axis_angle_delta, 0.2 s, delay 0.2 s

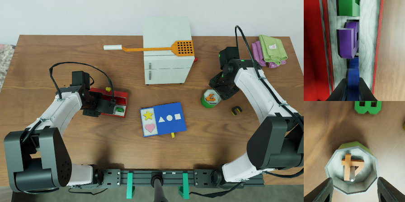R 361 -275 115, 11 -17 -98, -82 -58 1, 45. L 304 260 57, 16 -12 -98, -97 16 -18, 12. Camera 67 33 794, 34 -1 -94, 0 -100 1

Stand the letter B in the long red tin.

right position: 0.0 0.0 0.0; rotation: -0.12 0.01 0.99 0.1; gripper: 4.5
left position: 1.2 -0.2 -0.5; rotation: 0.64 0.77 0.06 9.1; gripper: 0.5
